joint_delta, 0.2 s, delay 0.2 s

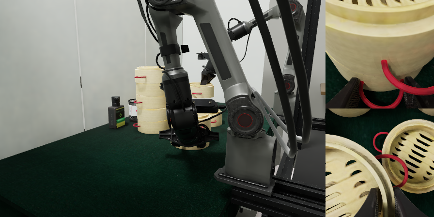R joints 11 85 -52 -5 39 10, 333 -254 153, 40 3 -92, 7 -100 0, 14. L joints 9 118 -10 69 -61 13, 197 156 32, 33 -76 -56, -91 -41 1, 43. Camera -106 773 289, 53 -82 -22, -84 -54 0

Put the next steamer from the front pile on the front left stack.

R618471503470534558486 L496498503491506507457
